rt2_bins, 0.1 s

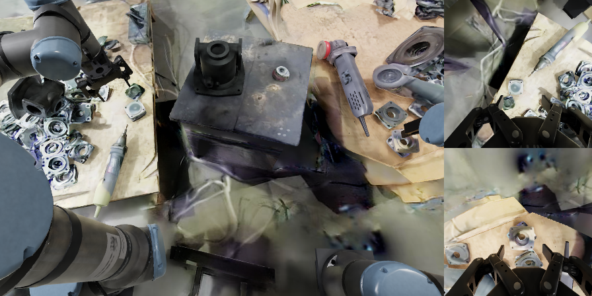R 390 -539 270, 16 2 -99, 0 100 2, 88. L 505 365 283, 0 0 -100, -64 77 0, 88. Camera 72 -1 871, 40 4 -92, 4 -100 -2

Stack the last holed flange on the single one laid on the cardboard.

0 122 128 143 128 128 128 0 128 128 128 128 128 128 0
